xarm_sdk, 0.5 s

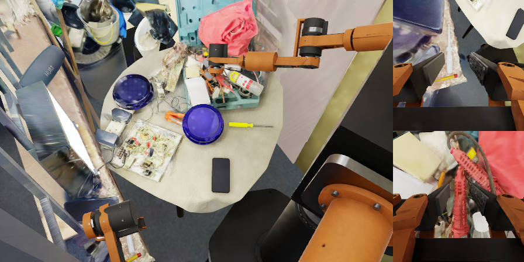R 629 -408 73, 39 -54 -74, -29 -84 46, 39. L 409 329 204, 9 -22 -97, -58 -80 13, 47. Camera 97 430 1202, 31 -42 -86, -81 -59 0
right.set_servo_cartesian([628.7, -407.7, 72.6, 148.4, -29.0, -2.4])
right.set_gripper_position(460)
left.set_servo_cartesian([409.2, 329.1, 203.6, 172.6, -11.5, -34.4])
left.set_gripper_position(550)

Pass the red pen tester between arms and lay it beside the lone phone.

right.set_servo_cartesian([629.4, -408.7, 69.2, 148.8, -29.4, -2.5])
right.set_gripper_position(108)
left.set_servo_cartesian([406.9, 329.1, 200.4, 172.4, -11.1, -34.2])
left.set_gripper_position(578)
